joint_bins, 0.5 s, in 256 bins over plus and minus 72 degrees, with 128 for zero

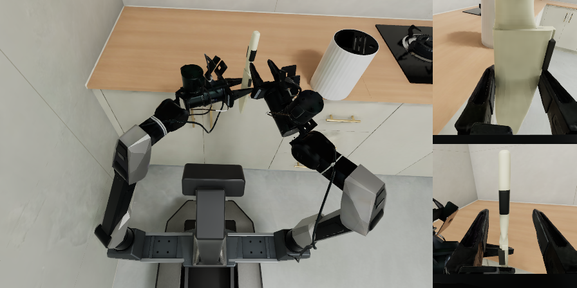R joints 38 86 -81 -20 -19 -2, 336 -129 443, 91 34 25, 37 -93 -8, 52. L joints -41 125 -123 -1 -29 -8, 365 -106 347, 33 -94 -1, -94 -33 12, 45. Camera -165 0 836, 54 -2 -84, 0 -100 3

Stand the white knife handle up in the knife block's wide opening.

126 141 109 133 129 123 121 128 128 128 127 128 136 0
